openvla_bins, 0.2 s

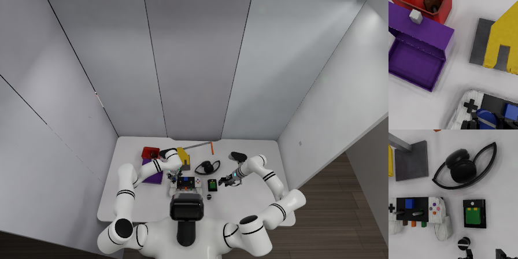R 170 319 1223, -39 53 76, 92 22 32, 37. L -117 290 1275, -5 47 88, 96 -23 18, 28. Camera 1337, 1 -57 -82

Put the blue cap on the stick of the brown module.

128 128 128 128 128 128 156 144 133 128 130 115 108 84
